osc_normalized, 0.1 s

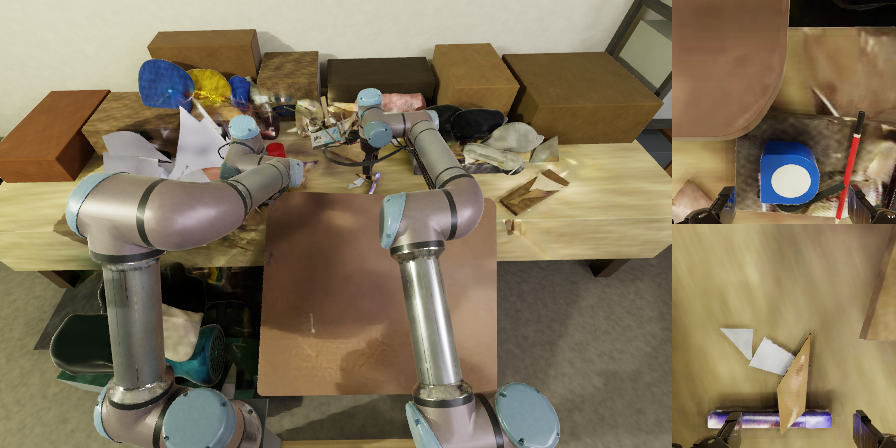R 850 -97 54, 1 -10 -100, 94 -34 4, 88. L 770 290 87, 30 -1 -95, 1 100 0, 88. Camera -108 36 922, 63 1 -78, -1 -100 -2

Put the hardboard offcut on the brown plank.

[-0.003, 0.000, 0.002, 0.000, 0.000, 0.000, -1.00, 0.000, 0.000, 0.000, 0.000, 0.000, 0.000, -1.00]
